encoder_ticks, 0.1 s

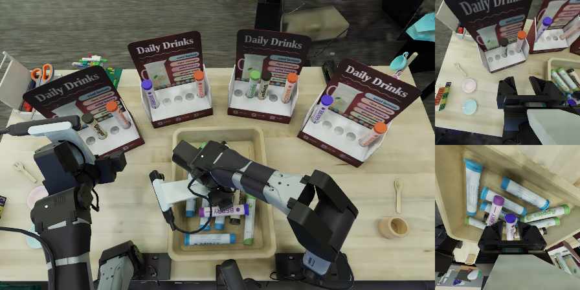R joints 55 106 79 -65 4 -61, 204 5 49, 3 -7 -100, 91 42 0, 44. L joints 21 49 46 -43 9 9, 268 319 184, 70 10 -71, 14 -99 0, 49. Camera -13 3 844, 43 1 -90, 0 -100 -2
2671,3255,2942,1311,2092,1359,44,2282,2606,2571,1558,2147,2156,49

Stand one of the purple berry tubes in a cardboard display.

2671,3255,2942,1311,2092,1359,10,2282,2606,2571,1558,2147,2156,50
